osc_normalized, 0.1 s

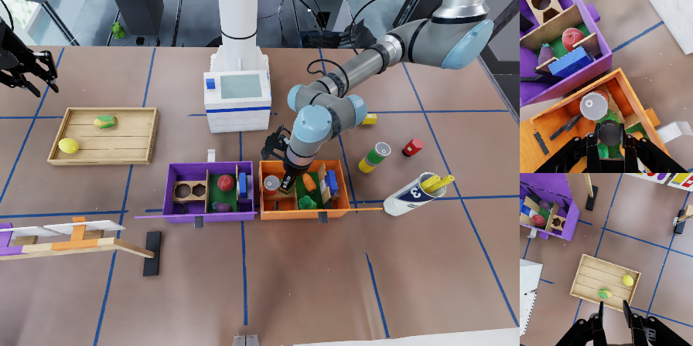R 349 -508 296, 1 0 -100, 32 -95 1, 40. L 547 144 71, 3 -2 -100, -85 52 -4, 42. Camera 850 -8 793, -43 7 -90, 7 100 5

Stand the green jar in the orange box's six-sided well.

[0.000, 0.000, 0.000, 0.000, 0.000, 0.000, 0.08, 0.003, -0.001, -0.004, -0.001, 0.005, 0.000, 0.95]
